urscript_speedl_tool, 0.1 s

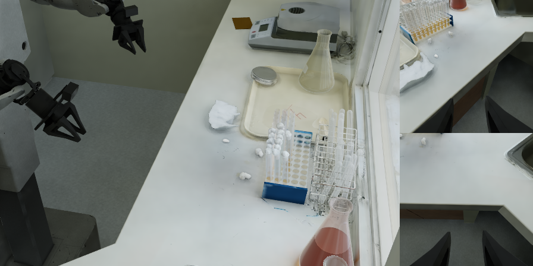R -304 760 1000, 71 69 -16, -22 0 -98, 33. L -197 762 1454, 47 43 -77, -85 -1 -53, 34. Base. Camera 994, 0 60 80, 100 0 0

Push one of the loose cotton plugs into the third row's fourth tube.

speedl(in_tool([0.024, 0.001, -0.024, 0.00, -0.03, 0.02]), a=5) # right
rq_move(158) # right
speedl(in_tool([-0.035, 0.001, 0.010, -0.01, -0.07, -0.04]), a=5) # left
rq_move(159) # left
set_base([0.000, 0.000, 0.00])
